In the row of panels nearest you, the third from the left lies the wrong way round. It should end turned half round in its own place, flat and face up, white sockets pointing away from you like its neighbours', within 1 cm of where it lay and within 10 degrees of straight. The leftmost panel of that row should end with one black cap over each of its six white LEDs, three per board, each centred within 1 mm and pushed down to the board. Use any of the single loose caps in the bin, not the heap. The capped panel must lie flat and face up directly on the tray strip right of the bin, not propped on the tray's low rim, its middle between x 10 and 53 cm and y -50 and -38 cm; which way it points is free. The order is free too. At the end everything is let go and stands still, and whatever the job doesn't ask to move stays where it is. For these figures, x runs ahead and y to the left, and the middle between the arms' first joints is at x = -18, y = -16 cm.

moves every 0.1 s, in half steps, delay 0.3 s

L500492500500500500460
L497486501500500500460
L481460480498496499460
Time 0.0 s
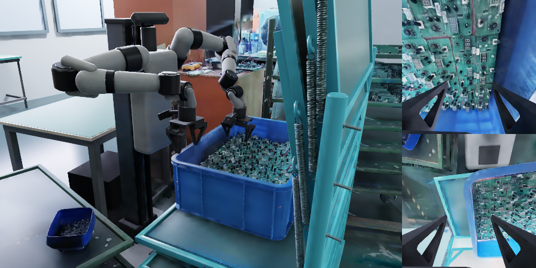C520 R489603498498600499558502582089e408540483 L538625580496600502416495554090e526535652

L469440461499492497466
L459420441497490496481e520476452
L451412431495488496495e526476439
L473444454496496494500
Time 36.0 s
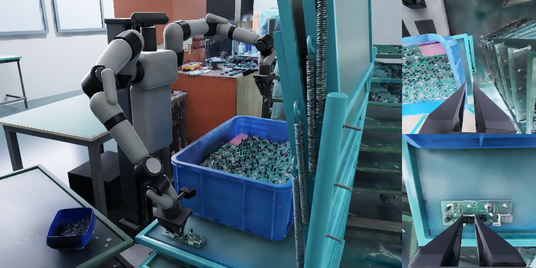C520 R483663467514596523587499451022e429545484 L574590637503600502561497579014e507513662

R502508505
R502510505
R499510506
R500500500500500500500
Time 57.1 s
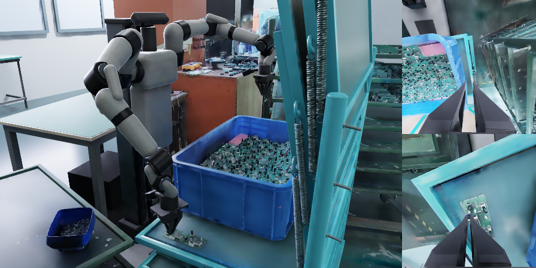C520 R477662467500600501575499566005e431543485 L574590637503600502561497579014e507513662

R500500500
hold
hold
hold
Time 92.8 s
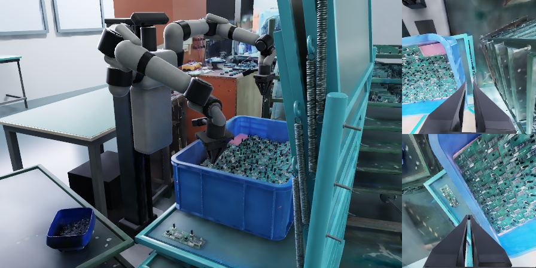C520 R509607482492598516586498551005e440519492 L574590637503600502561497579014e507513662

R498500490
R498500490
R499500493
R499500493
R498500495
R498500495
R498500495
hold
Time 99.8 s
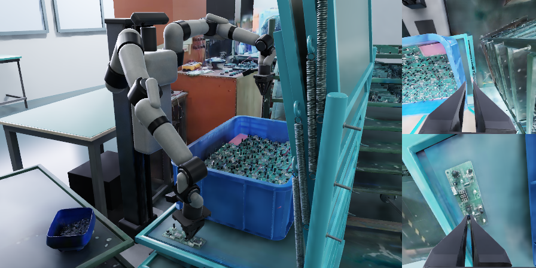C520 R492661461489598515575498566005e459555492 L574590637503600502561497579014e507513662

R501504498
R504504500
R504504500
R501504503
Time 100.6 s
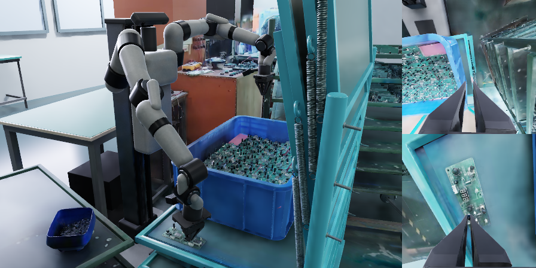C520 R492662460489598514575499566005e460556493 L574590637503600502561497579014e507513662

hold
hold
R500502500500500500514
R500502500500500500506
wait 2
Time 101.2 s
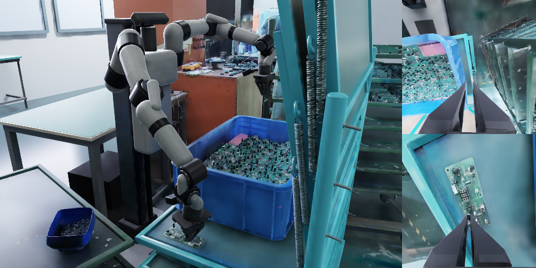C520 R492662460489598514575499566007e460556493 L574590637503600502561497579014e507513662

hold
hold
hold
R500498500500500500495
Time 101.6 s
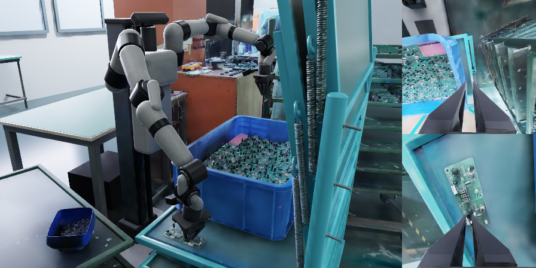C520 R492663460489598514575499566012e460557493 L574590637503600502561497579014e507513662

R500498500500500500495
R501498498500500500495
hold
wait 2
R499504502500500500505
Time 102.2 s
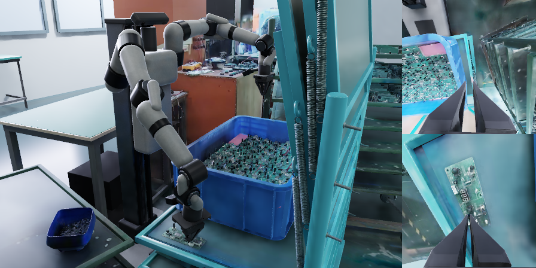C520 R492663460489598514575499566005e461557493 L574590637503600502561497579014e507513662

R499506502
R499508502
R499510502
R499510502
R499512502
R499516502
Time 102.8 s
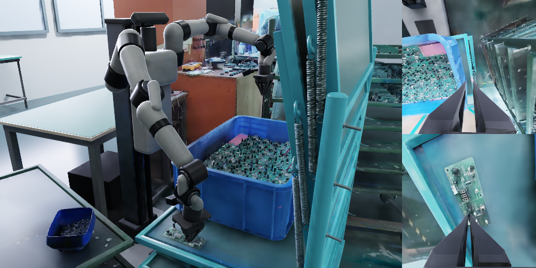C520 R492663460489598514575499566005e461557493 L574590637503600502561497579014e507513662

R499518502
R500500500
R500500500500500500500
hold
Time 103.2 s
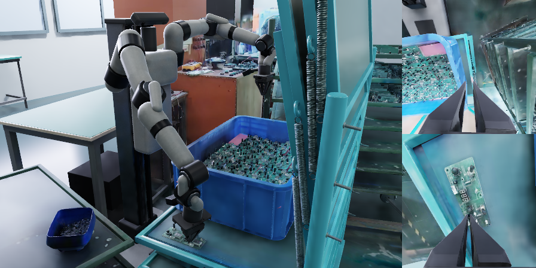C520 R492663460489598515575499566005e462558494 L574590637503600502561497579014e507513662

hold
R498502504
R496502503
hold
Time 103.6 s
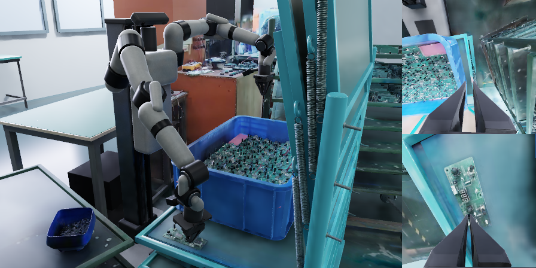C520 R492663459489598514575499566005e462558494 L574590637503600502561497579014e507513662

R496502500500500500514
R497502501500500500506
R497500496
R501500498
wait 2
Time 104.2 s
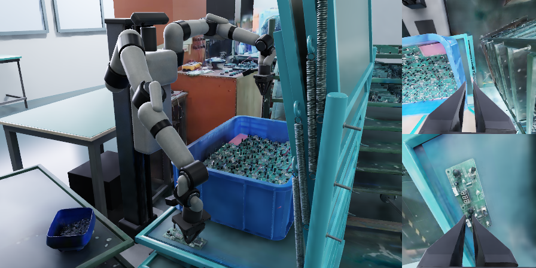C520 R492663460489598514575499566012e462558494 L574590637503600502561497579014e507513662

hold
R501492498
R500484500
R499454497
R505424489
R507418481
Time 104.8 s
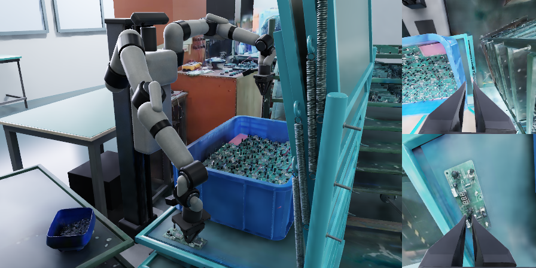C520 R491663461489598516575498566011e461557493 L574590637503600502561497579014e507513662

R502426481
R500414491
R500392496
R510376498498498499500
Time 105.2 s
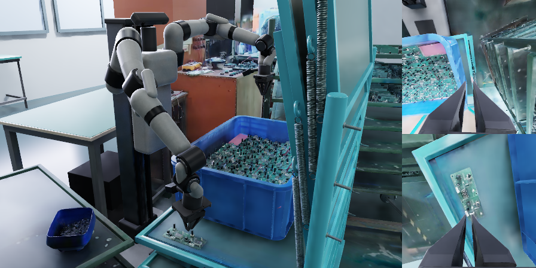C520 R492651460490598515575498566011e456547491 L574590637503600502561497579014e507513662

R514378504497494501500
R525390527497484501500
R537400544497478501500
R544404556499474502500
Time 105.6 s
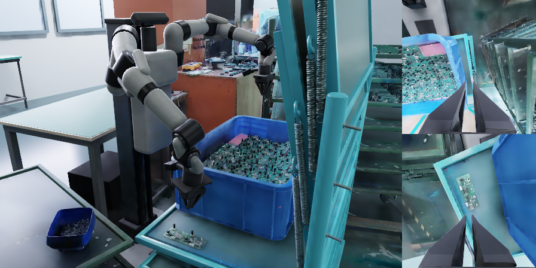C520 R492631461489598515575498566011e451534490 L574590637503600502561497579014e507513662

R545406559497474501500
R546408561497474501500
R544408558499474502500
R545408559498474504500
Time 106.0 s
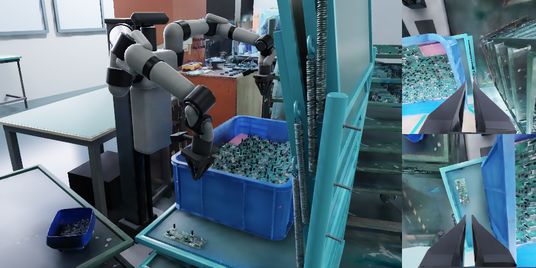C520 R499612470486598513565499576011e451521494 L574590637503600502561497579014e507513662

R545410559496474503500
R529442531496484500500
R512478508496494498500
R494500493
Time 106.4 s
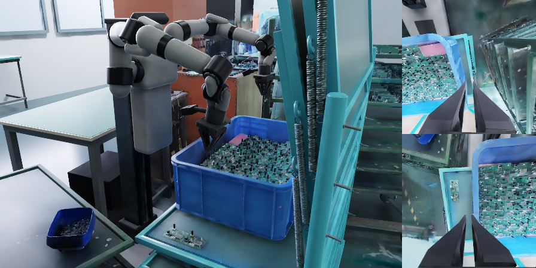C520 R507594483482598511550499587011e455513501 L574590637503600502561497579014e507513662

R495500496
R497500496
hold
hold
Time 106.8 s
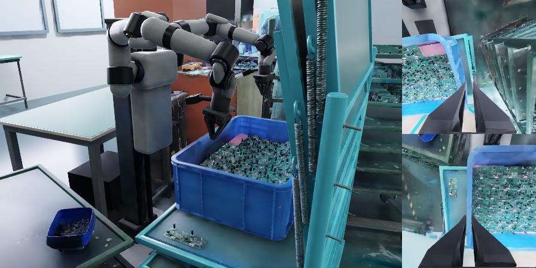C520 R510589486482598509546500589011e457510505 L574590637503600502561497579014e507513662

R507526503498498504500e512514497
R526588521497490505500e536546490
R546658552499482506500e559584483
R555694590505478504500e567610485
R549680607508480502500e556608493
R532618583507486499500e536576499
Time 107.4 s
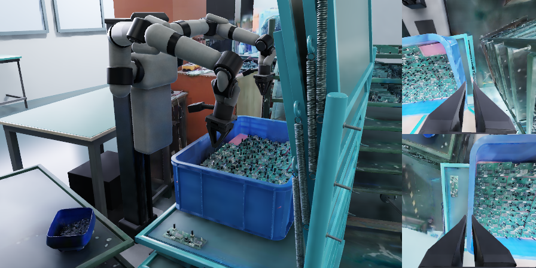C520 R513599486480598504543505590011e460515503 L574590637503600502561497579014e507513662

R515548538504494497500e513530500
R509504504
R505494498
R505494498
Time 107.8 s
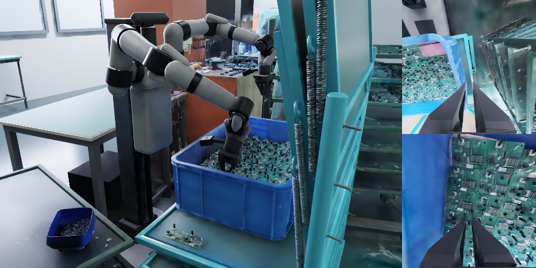C520 R520629503478597506531502595011e470533502 L574590637503600502561497579014e507513662

R507494499
R506496501
R506496501
R504496500
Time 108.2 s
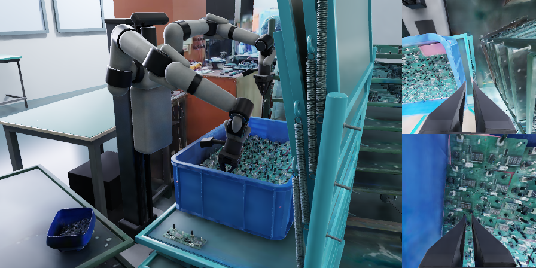C520 R521630503478597505531502595011e470533502 L574590637503600502561497579014e507513662

hold
hold
hold
hold
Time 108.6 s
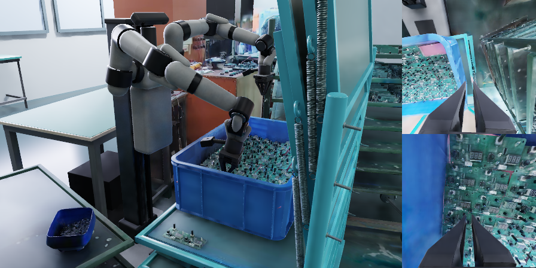C520 R521629503479598505532502595011e470533502 L574590637503600502561497579014e507513662

R502504501
R504508502
R502510505
R502512505501500498500
R501514507
R499514506
R497514505
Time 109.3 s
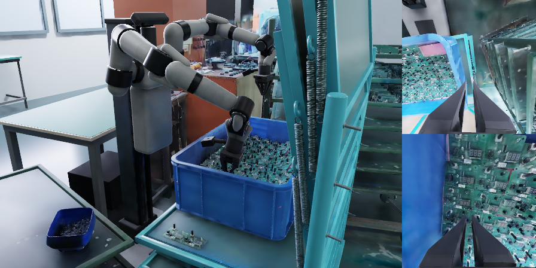C520 R522629503480598505532502595011e470533502 L574590637503600502561497579014e507513662

R497516505
R499516506
R499516506
R497512505
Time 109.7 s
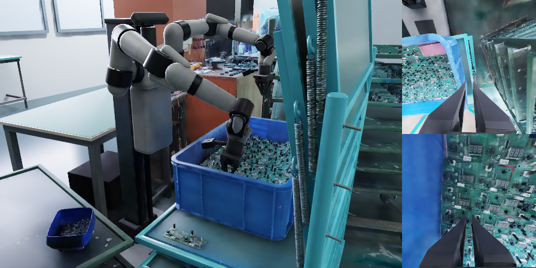C520 R523631503481598505532501595011e471534502 L574590637503600502561497579014e507513662

R496508503
R496506503
R496506503
R496506505
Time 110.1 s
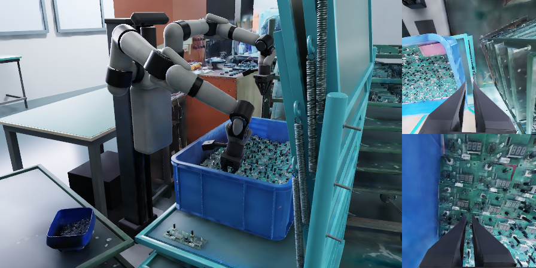C520 R523633503481598505532501595011e471535502 L574590637503600502561497579014e507513662

R496506503
R496506503
R497504501
hold
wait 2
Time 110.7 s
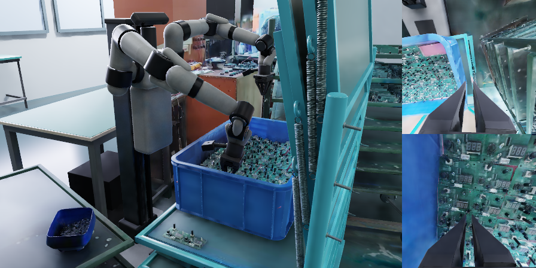C520 R523633504480598506532501595011e471536502 L574590637503600502561497579014e507513662

R497504501
R497508501
R500510500503500499500
R500510500
R500508500
hold
R503504499
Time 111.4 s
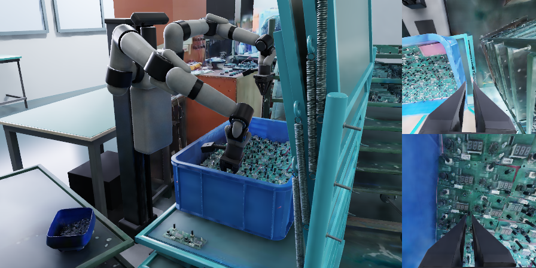C520 R522635503480598506531500595011e471537502 L574590637503600502561497579014e507513662

R503506499
R502508501
R504506502
R504502502
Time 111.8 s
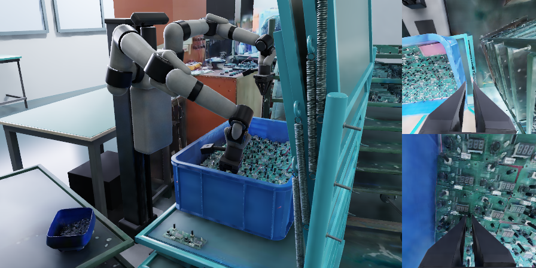C520 R522636503480598506531500595011e471538501 L574590637503600502561497579014e507513662

R504500500
R504500500
R504500500
R504498502
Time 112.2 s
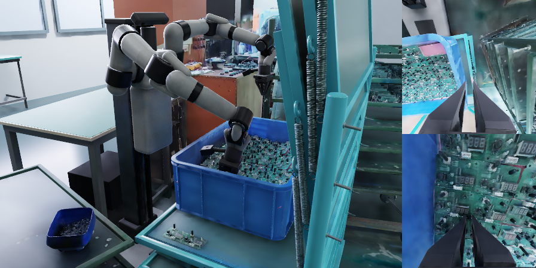C520 R522637503480598507531500595011e471539501 L574590637503600502561497579014e507513662

R504498500
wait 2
R500500500499500502495
R500500500499500502495
R497500501499498502495
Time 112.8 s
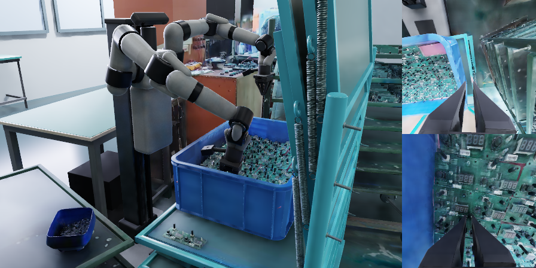C520 R522637503481598507532500595011e471539501 L574590637503600502561497579014e507513662

hold
hold
R498500499500500500505
hold
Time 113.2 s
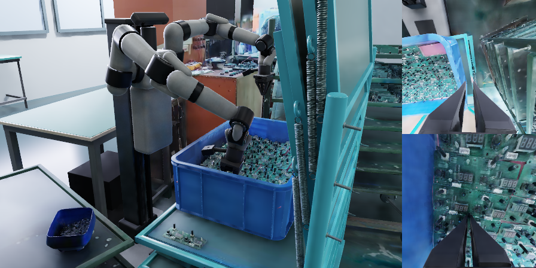C520 R523637503481598506532500595005e471538502 L574590637503600502561497579014e507513662

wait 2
R498460499
R498420499
R494414480498506499500
R487434463496512498500
R464434445497520501500
R455416435498526499500
R460398424495530496500
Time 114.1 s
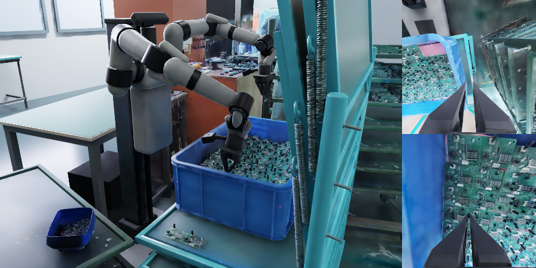C520 R522625502482598507535500594005e468530501 L574590637503600502561497579014e507513662

R457398427497530496500
R457402431499528497500
R460404430497528496500
R476440453496518498500
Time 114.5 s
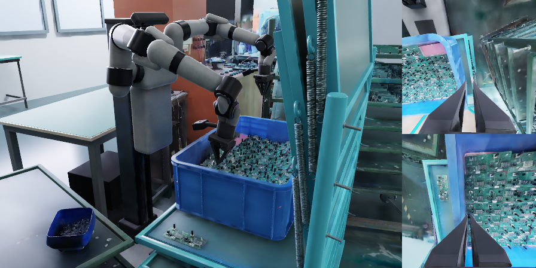C520 R514609490483598511551500586005e459519500 L574590637503600502561497579014e507513662

R492478483496506498500
R500500504
R500502504
hold
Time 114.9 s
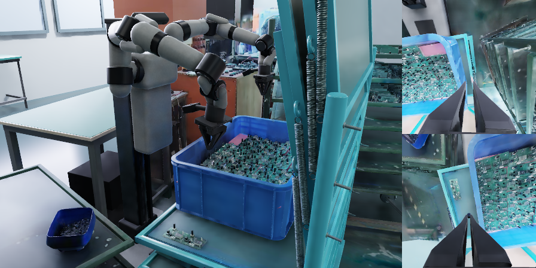C520 R507594479486598511564500577005e452512501 L574590637503600502561497579014e507513662

hold
R502508496e503504499
R504526486500504500500e508518493
R507556475501506498500e515536483
R506588463501508498500e520556476
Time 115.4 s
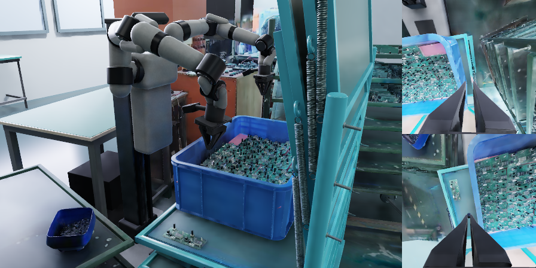C520 R507595480486598512563500577005e452512501 L574590637503600502561497579014e507513662

R499610460501510498500e523570473
R493626459504512497500e521580474
R484638459504512497500e520588476
R470644464503510499500e516592479
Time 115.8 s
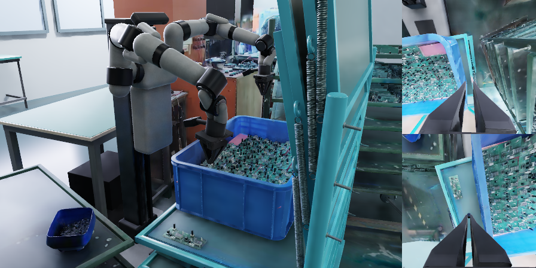C520 R508604474487599511566501575005e454517498 L574590637503600502561497579014e507513662

R460642477504508502500e511590485
R457628484504508502500e507584490
R458610491504506502500e503572495
R463584498e501556498
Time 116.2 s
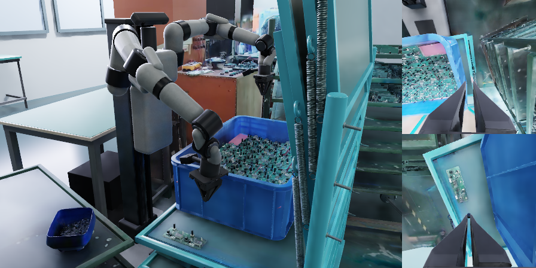C520 R503633464489599512572500569005e458536493 L574590637503600502561497579014e507513662

R477552502e500534500
R494522504e500514500
R502506501
R505500498
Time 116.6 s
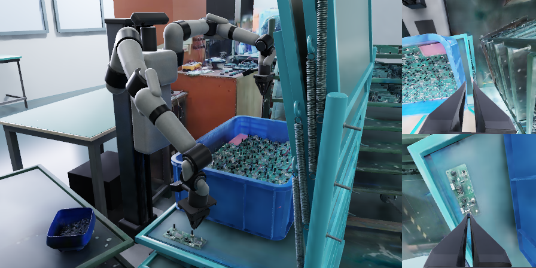C520 R495653462489598513574500567005e459549492 L574590637503600502561497579014e507513662

hold
hold
hold
hold
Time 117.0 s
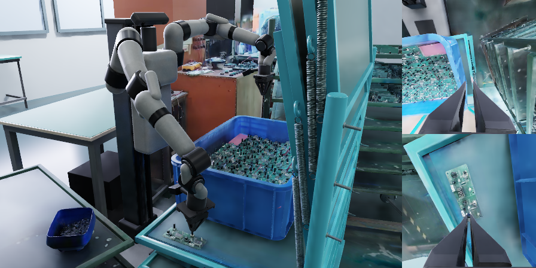C520 R494655462488598513574500567005e459550492 L574590637503600502561497579014e507513662

hold
hold
hold
R499504502
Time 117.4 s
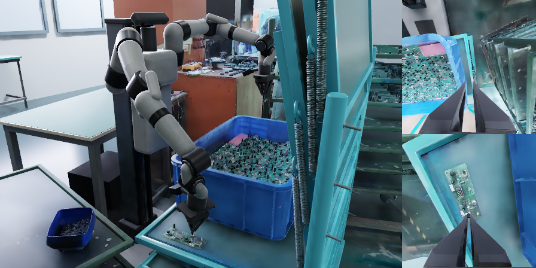C520 R495655462489598514574499567005e459550492 L574590637503600502561497579014e507513662

R497506501
R497510501
R498510499
R501510498
R501510498
R502508501
R502508501
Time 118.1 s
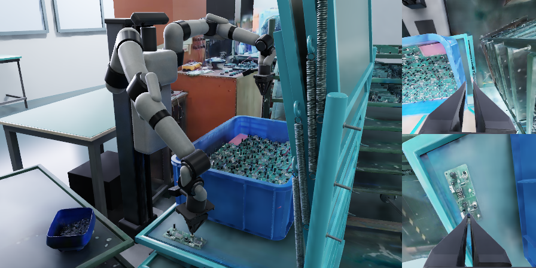C520 R494656462489598514574499567005e459551492 L574590637503600502561497579014e507513662

R503508499
R500510500
R500508500
hold
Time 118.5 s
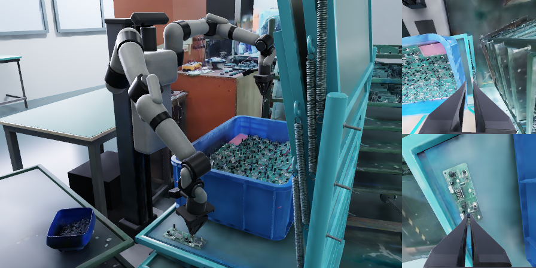C520 R494658462489598514574499567005e460553492 L574590637503600502561497579014e507513662

hold
hold
hold
R503504499
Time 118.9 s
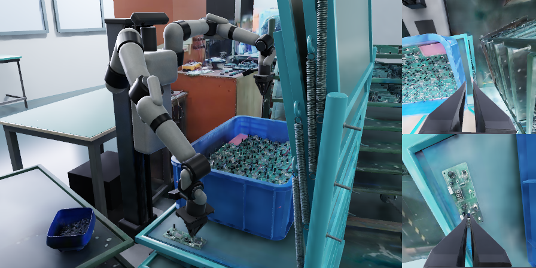C520 R494659462489598514574499567005e460554493 L574590637503600502561497579014e507513662

R502506501
R499510502
R496510503
R498508504
R499504502
R500504500
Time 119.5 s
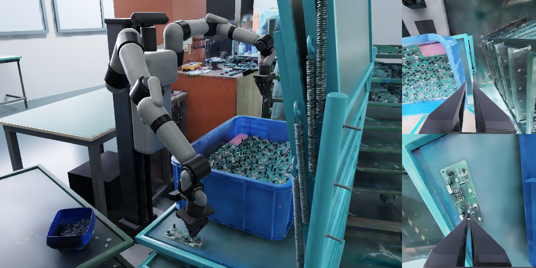C520 R494660462489598514574499567005e461554493 L574590637503600502561497579014e507513662

R501504498
R499504502
R498504504
R499504502
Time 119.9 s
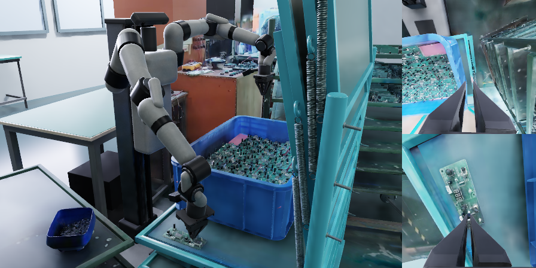C520 R494661461489599513574499567005e461555493 L574590637503600502561497579014e507513662

R499504502
R498504504
R497506505
R497506505
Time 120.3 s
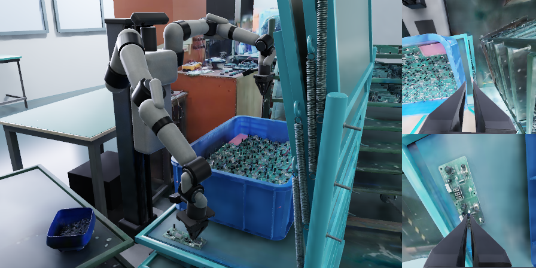C520 R495662461490599513575499567005e462556494 L574590637503600502561497579014e507513662

R496506505
R500500500500500500500
hold
hold
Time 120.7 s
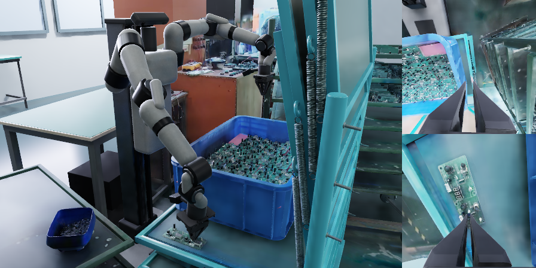C520 R495662461490599513575499567005e462556494 L574590637503600502561497579014e507513662

hold
R497496501
R497492501
R497492501
R496494500
R496494500
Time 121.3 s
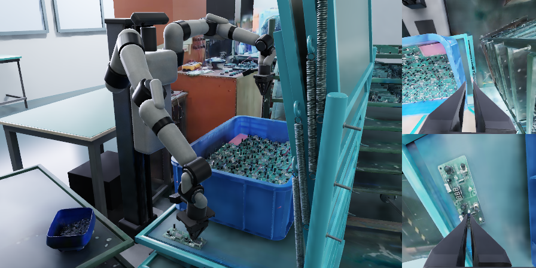C520 R495662461490599513575499566005e462556494 L574590637503600502561497579014e507513662

R495496497
R496498494
R499500493
R500500496
